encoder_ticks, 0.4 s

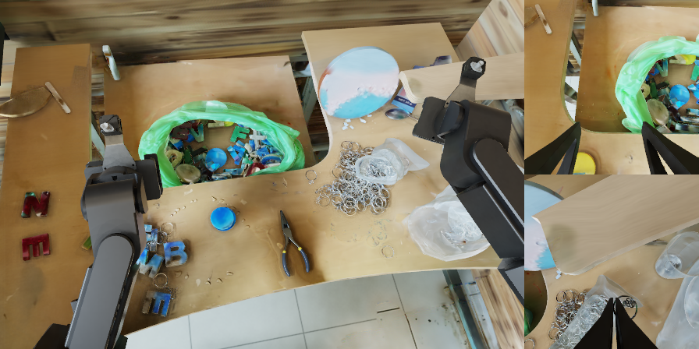R joints -58 40 52 -75 -55 -46 65, 614 -384 209, 55 -21 -81, -37 -93 -1, 2. L joints 32 -5 -19 86 3 24 -74, 579 162 151, 68 7 -73, 10 -99 0, 60. Camera 272 20 750, 42 -13 -90, -10 -99 10
1391,2504,2642,1197,1420,1524,2783,2,2412,1995,1831,3022,2088,2322,1207,60

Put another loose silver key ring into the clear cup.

1408,2545,2612,1272,1376,1624,2741,0,2412,1995,1831,3022,2088,2322,1207,60
